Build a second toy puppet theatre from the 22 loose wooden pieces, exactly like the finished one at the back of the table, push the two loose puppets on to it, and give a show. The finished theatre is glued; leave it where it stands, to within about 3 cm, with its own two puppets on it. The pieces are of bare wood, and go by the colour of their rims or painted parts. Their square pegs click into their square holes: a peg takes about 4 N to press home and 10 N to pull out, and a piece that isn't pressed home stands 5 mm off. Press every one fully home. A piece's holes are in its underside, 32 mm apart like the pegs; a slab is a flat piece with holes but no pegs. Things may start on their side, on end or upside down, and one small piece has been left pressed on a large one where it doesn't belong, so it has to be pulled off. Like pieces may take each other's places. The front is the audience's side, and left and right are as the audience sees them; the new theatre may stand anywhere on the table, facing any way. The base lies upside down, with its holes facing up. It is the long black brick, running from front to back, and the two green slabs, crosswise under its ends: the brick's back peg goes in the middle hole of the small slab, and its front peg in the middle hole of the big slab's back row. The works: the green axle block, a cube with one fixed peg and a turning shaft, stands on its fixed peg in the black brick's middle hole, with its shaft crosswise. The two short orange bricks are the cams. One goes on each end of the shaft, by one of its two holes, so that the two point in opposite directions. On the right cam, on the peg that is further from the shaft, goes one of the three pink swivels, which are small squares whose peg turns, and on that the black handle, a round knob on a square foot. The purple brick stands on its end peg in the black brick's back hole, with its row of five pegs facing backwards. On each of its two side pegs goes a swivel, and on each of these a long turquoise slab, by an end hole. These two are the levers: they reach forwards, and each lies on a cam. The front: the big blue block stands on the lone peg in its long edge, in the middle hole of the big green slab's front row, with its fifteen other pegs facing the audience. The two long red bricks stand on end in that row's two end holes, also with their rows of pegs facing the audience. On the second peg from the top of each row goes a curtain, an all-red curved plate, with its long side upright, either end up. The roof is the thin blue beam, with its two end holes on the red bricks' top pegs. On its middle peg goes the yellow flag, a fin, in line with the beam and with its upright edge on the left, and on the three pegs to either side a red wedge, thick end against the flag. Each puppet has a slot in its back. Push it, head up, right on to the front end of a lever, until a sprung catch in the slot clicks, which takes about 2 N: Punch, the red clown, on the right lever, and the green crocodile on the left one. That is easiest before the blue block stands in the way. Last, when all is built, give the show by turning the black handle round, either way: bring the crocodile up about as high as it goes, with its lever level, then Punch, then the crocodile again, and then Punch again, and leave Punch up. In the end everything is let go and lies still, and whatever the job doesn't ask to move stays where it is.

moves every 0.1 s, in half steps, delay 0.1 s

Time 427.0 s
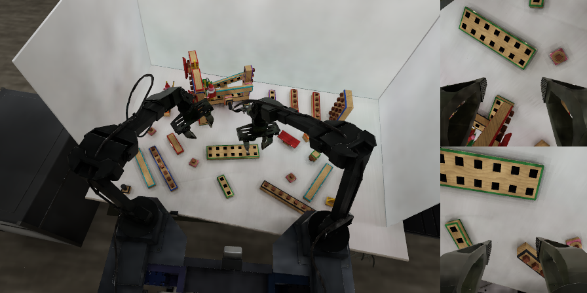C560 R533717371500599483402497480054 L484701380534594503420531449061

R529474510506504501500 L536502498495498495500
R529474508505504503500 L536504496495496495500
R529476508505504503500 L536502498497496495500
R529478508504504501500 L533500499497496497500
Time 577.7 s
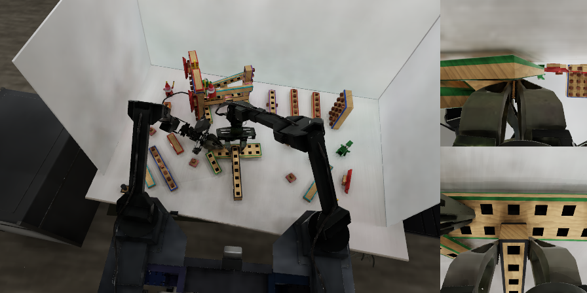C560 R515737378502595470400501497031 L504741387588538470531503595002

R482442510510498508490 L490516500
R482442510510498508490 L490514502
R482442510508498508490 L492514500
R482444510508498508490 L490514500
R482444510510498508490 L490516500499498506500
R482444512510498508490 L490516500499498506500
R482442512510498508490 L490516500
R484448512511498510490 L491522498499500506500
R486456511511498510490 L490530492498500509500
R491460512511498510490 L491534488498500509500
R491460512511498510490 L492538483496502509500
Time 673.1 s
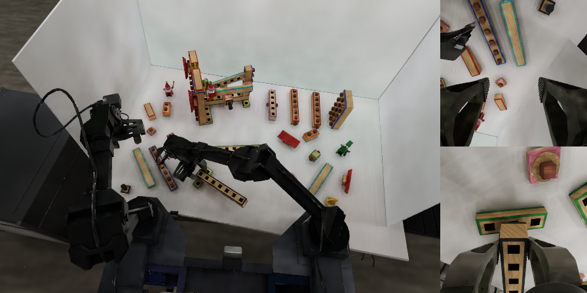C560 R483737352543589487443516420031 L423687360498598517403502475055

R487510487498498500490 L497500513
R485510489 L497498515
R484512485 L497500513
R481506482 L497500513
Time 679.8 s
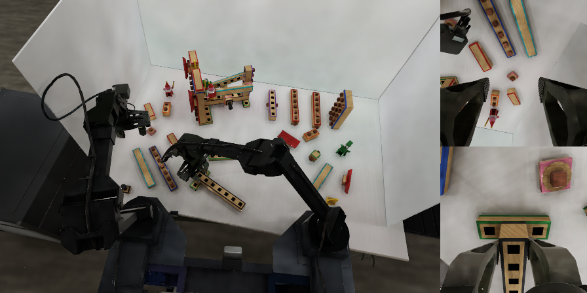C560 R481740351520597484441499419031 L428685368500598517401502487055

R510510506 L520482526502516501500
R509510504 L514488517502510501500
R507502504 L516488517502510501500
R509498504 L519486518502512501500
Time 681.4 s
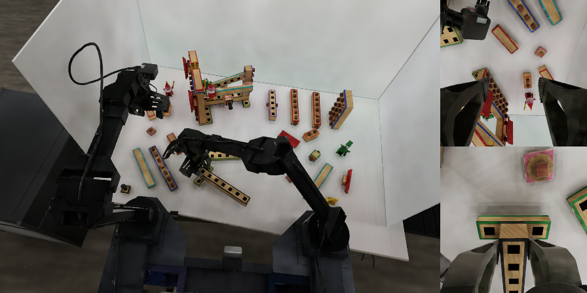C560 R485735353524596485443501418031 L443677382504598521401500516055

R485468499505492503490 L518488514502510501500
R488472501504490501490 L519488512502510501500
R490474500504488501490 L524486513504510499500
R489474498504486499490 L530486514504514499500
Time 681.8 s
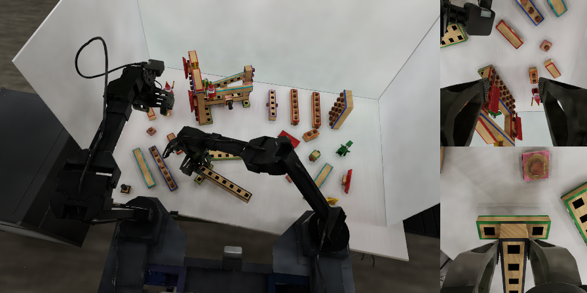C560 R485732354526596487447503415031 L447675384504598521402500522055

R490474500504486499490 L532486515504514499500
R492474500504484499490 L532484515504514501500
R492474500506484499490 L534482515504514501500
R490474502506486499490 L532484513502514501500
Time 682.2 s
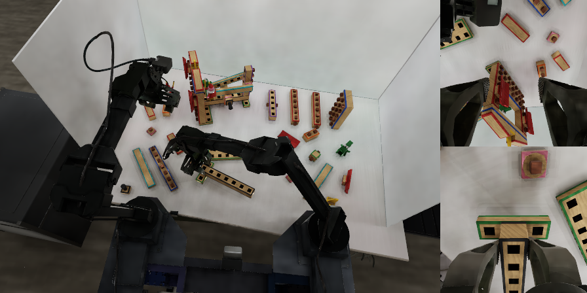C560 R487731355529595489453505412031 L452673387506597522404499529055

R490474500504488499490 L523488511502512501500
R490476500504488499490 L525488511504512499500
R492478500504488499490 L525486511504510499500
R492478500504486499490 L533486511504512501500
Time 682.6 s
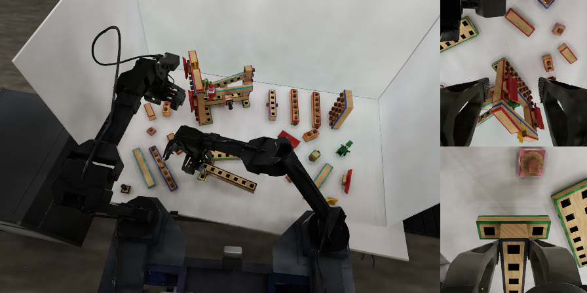C560 R487729357532594492458507409031 L457672388507597522406499535055

R494476501503486497490 L534482513504514501500
R493476504505486497490 L533484511504514501500
R493474504505486497490 L535482510504514499500
R492480500503486497490 L533484509504512499500
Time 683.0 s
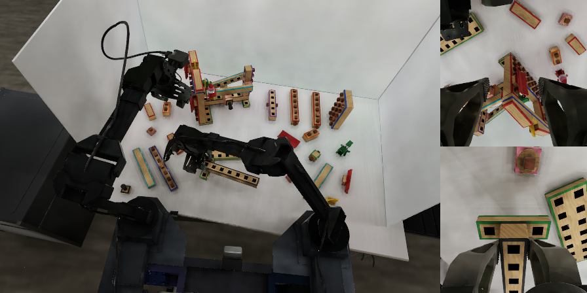C560 R489728358536593496465509407031 L462671390508597522409498542055

R492480502504488499490 L529486508504512499500
R492478500504488499490 L530486505504512499500
R494478501503488497490 L532486505504512499500
R492476502503486497490 L534486506504512499500
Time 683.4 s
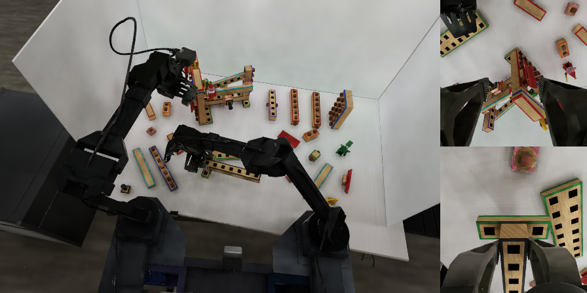C560 R490727359538592498470511405031 L467669392510597523412498547055

R493476504505486497490 L534484506504512499500
R495478503503488495490 L536484506504514501500
R493474504503488495490 L536484506504514501500
R495480505503488495490 L534484504504514499500
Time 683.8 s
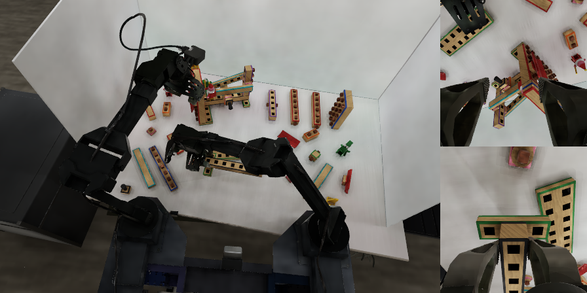C560 R491724361542591502477512404031 L473668393511597523415497553055

R494484501503488497490 L530484505504512499500
R494486499503488495490 L530486503504510499500
R494484499503486495490 L533484501504512499500
R497480503503486495490 L537484500504512499500
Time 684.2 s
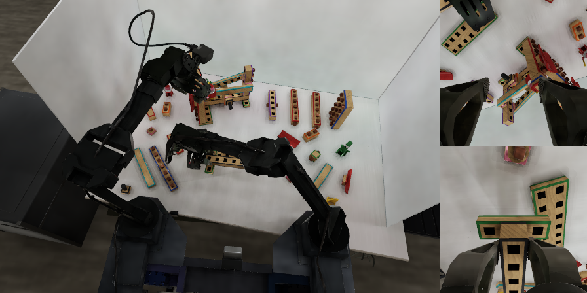C560 R492723363544589505482514403031 L478667393512597523419497559055

R497482503503488493490 L537484500506512499500
R495480503504488493490 L539482499506512499500
R494480501503486493490 L535484502506512499500
R497482503503486493490 L533484502504514499500
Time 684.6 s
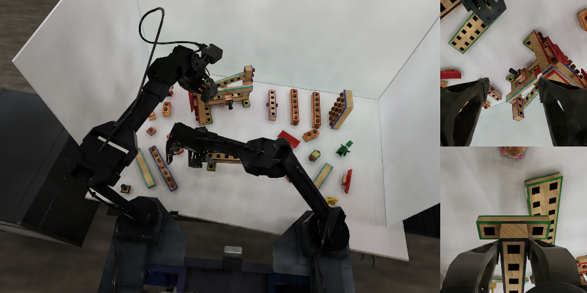C560 R493720364548587508489515402031 L485666393514596523423496564055

R497484503503490495490 L529486501504512499500
R496484501503490493490 L531486499504510499500
R496482501503488493490 L534484496504510499500
R497482503504488493490 L534484498506512499500
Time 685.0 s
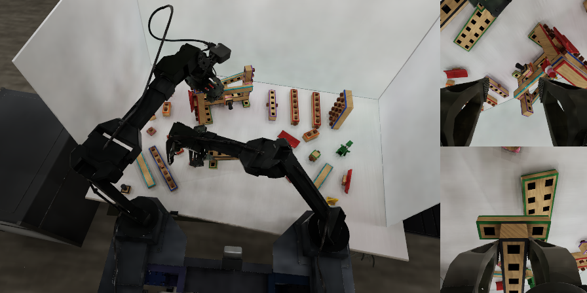C560 R494718366551585511495516401031 L490665394515596523427495568055

R497484503504488493490 L536484496504512499500
R495480505503488493490 L536484496506512499500
R497480503502488491490 L534484496504512499500
R495480503503488493490 L534484494504514499500
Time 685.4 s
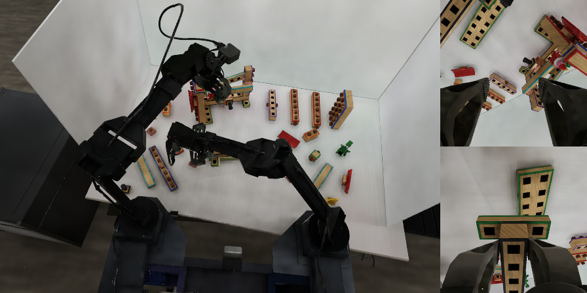C560 R495716367554583515501517401031 L496664393517596523431495573055

R496484501503488493490 L530482495505510497500
R496486499502490491490 L532484495506510499500
R496482501502490491490 L535484492505512497500
R496480501502488491490 L535484492503512497500
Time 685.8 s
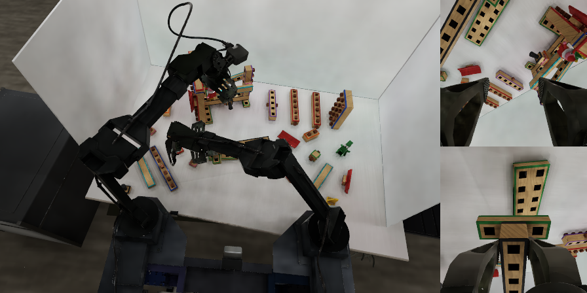C560 R496713369556581518507517402031 L501663392518596523436494577055

R496482501502488491490 L535484492504512499500
R497482503502488491490 L535484492504512499500
R495480503504488491490 L537482491505512497500
R497478503504490491490 L535482492505512497500
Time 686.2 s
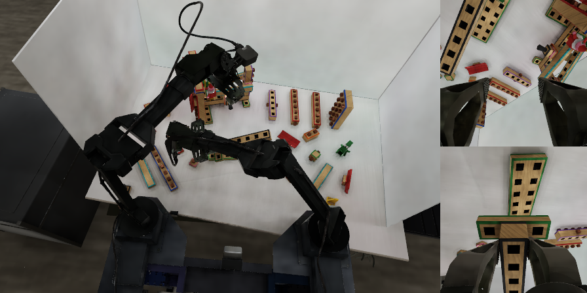C560 R498711370559578521513517402031 L507663391520595522441493580055

R496482501502490491490 L527482494505510497500
R494482499502490491490 L531484491503510497500
R494480501502490491490 L530484487503510497500
R496482501504490489490 L534484486503512497500
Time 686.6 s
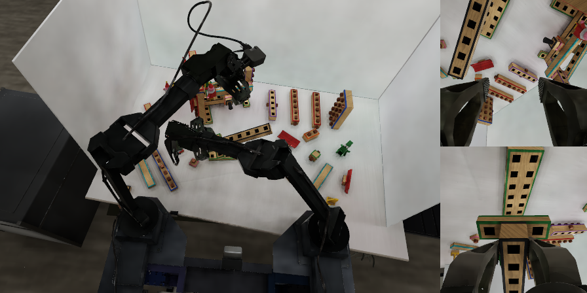C560 R499708371562575524518517403031 L512662390521595522445492583055

R498480500504490489490 L534482486506512499500
R496480501502490489490 L536482486505512497500
R499480502502490489490 L536484486505512497500
R496482501502490489490 L534484488505512497500
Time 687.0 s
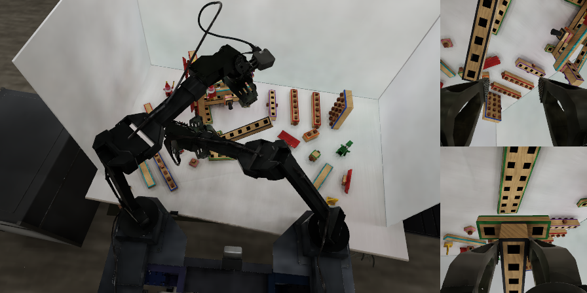C560 R500705373565571527523516404031 L518661388523595522451492587055

R494482499504492491490 L528482489503510497500
R493484497502492491490 L528482487503510497500
R493486497502492491490 L530482487505510497500
R493486497502494491490 L529486485503510497500
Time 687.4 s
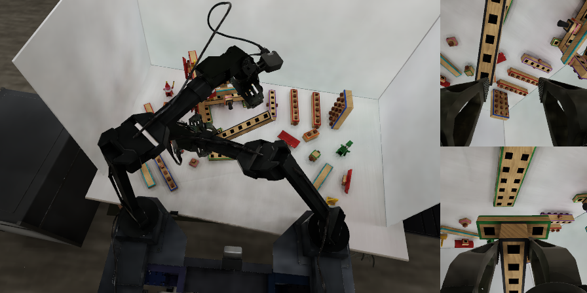C560 R500702374567568530527515405031 L523661386524595522456491589055

R493486497503494493490 L531480484505510497500
R493488496503494493490 L529484483503510497500
R493490497503494493490 L525484486503510497500
R491488496503494495490 L522484487503508497500
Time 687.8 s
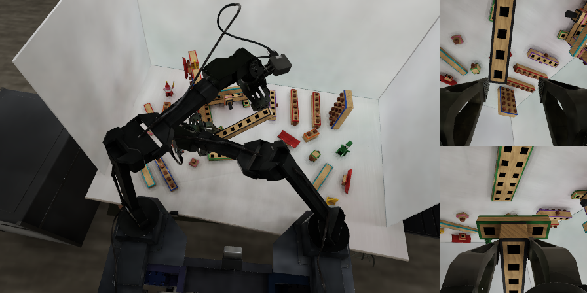C560 R501700374569566531529514405031 L528660384525594521460490591055

R496490499503496493490 L520484489505508497500
R493492496501494496490 L518484490503508497500
R493492496501494496490 L518484490503508497500
R490492494501496498490 L513488493503504497500
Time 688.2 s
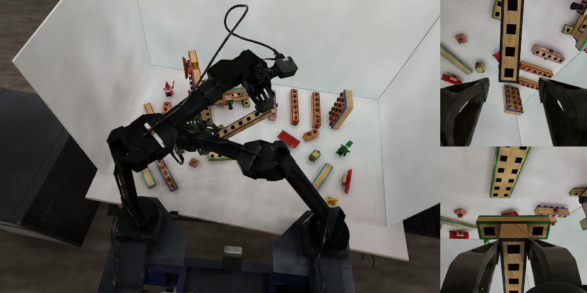C560 R501699375570564532531514406031 L532660382526594520464490593055

R492494494 L511490495503504495500
R492496492 L507496496
R490496492 L508496500
R490496494 L506498499
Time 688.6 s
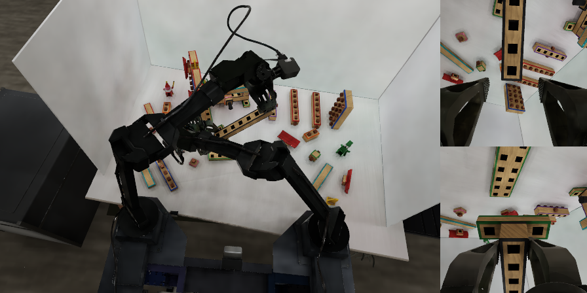C560 R501699375570564532531513406031 L533661382527594521465489593055

R490496494 L505502497
R490496494 L505504495
R490496494 L505504495
R490496494 L504504493
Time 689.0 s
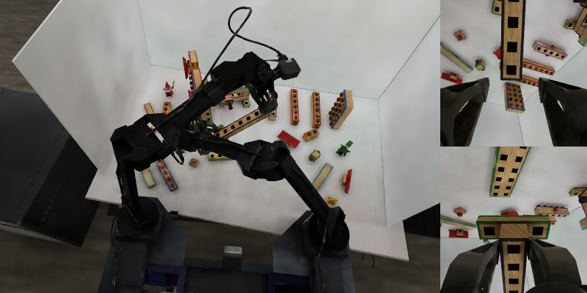C560 R501698375570564533532513406031 L534662383527594521465489593055

R490496494 L505504495502502500500
R493498496 L505506495
R493498496 L505506495
R493498496 L503502495
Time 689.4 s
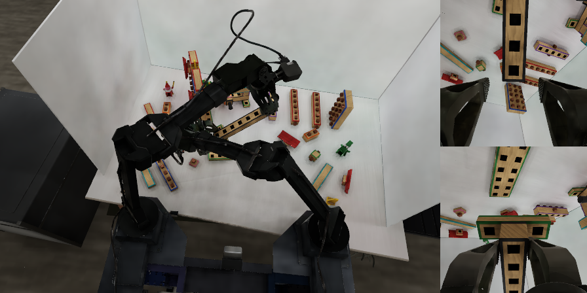C560 R501698375570564533532514406031 L536664383527594521466489593055

R495500497 L499498494
R495500497 L499496494
R495500497 L499494494
R493498496 L498494492
R495500495 L501496494
R495500497 L499494496
R497500497 L499492494
R495500497 L497492495
L497492497
L497492497
R497504497 L499492494
R498502499 L499492494
R497500497 L497494495
L499492494
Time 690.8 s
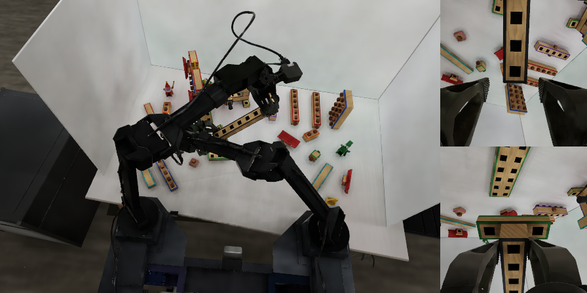C560 R500698374570563534533514406031 L536665383527594521466489593055

R498504499 L499494494
L497494497
L499490496
R497502497 L497494497
L499494494
L497494497
L497492497
L497492497
L499492494
L497494495
L499492494
L496500499502502500500
L493506504
L493508504502502501500
L491508506
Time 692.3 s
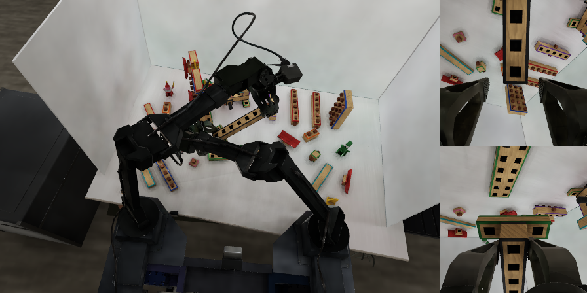C560 R500698374570563534533514407031 L536666383527594521467489594055

L489506507502502501500
L488506509
L490508511
L492508510
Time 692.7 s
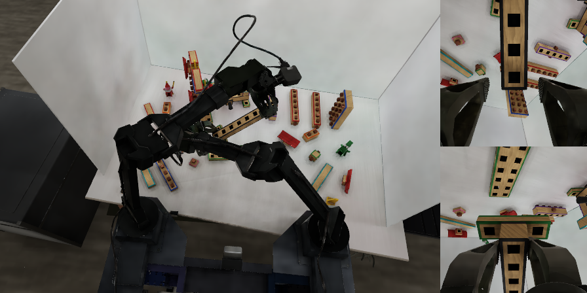C560 R500698374570563534533514407031 L536668384526594521468488594055

L496508507
L495506505
L495506505
L495504505
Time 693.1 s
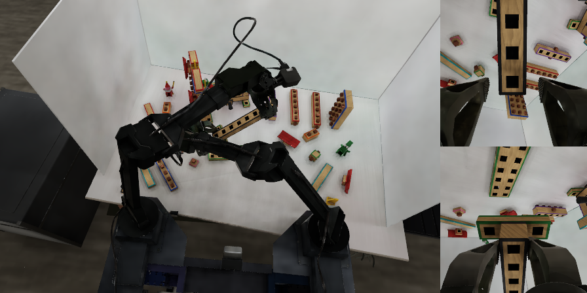C560 R500698374570563534533514407031 L536670384526594521468488594055

L495504505
L495504505
L493504506
L496504507
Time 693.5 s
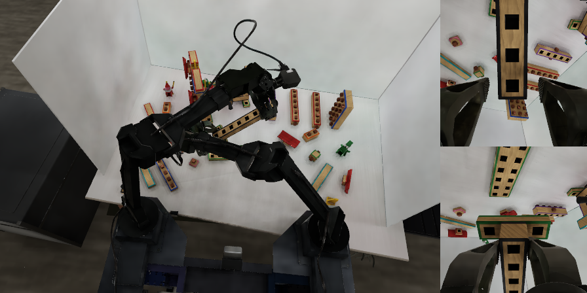C560 R500698374570563534533514407031 L537672385526594521468488594055

L495506505
L495506505
L494504508
L495500505
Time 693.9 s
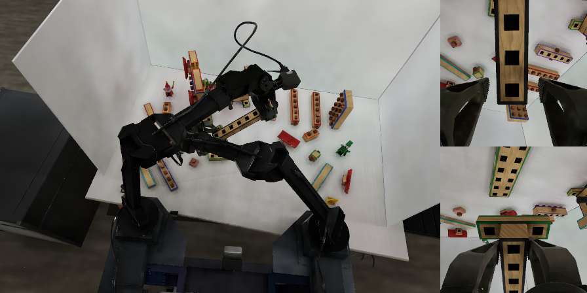C560 R500698374570563534533514407031 L537674385526594521468488594055

L493496506
L491496504
L493494504
L490496502
L491496504
L492494502
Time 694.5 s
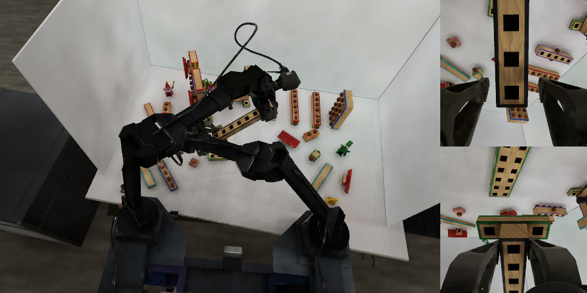C560 R500698374570563534533514407031 L537675385526594521468488594055

L491490504
L491490504
L492490502
L495490503
L490490502
L493492504
L492490502
L493492504
L492490502
L491494504
L493492504
L493490504
L494490501
L492492502
L493488504
L495488503
L496490499
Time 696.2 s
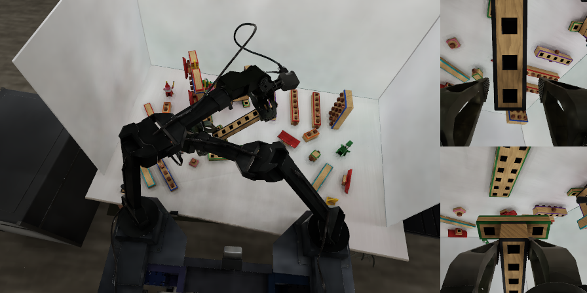C560 R500698374570563534533514407031 L537675386526594521468488594055

L498488499
L499488496
L501486496
L505484495
L506482492
L510478491
L510478491
L511482493
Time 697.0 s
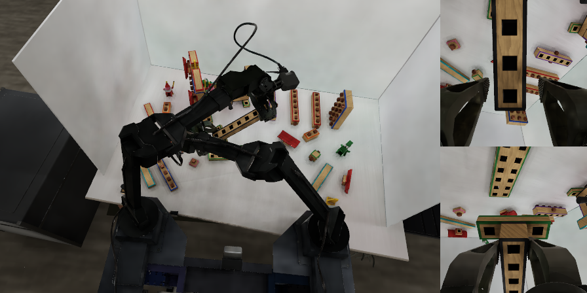C560 R500698374570563534533514407031 L536675386525595521468488594055

L509482494
L507484496
L507482496
L507482496
L507484496
L509484496
L507484496
L507484496
L509484496
L509486494
L507484496
L507486496
L507484496
L507486496
L509484494
L507484496
L507486496
L507484496
L507490494
L505488497
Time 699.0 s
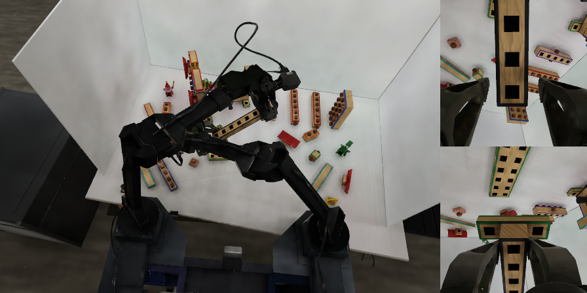C560 R500698374570563534533514407031 L537674385525594521468487594055

L505488497
L503490497
L505488497
L504488499
L505490497501500498460
L504490499501498498460
L502490500503500497460
L505490497501500498470
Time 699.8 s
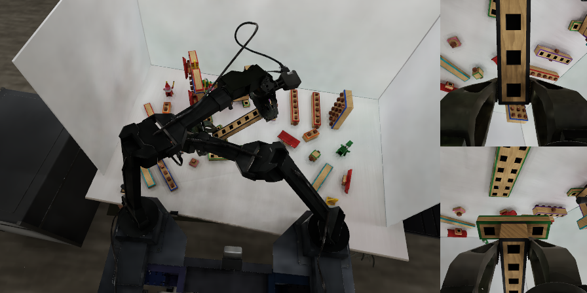C560 R500698374570563534533514407031 L537674385525594521468487594031

L503490497502500500470
L503492497502500500470
L503488497
L503492497
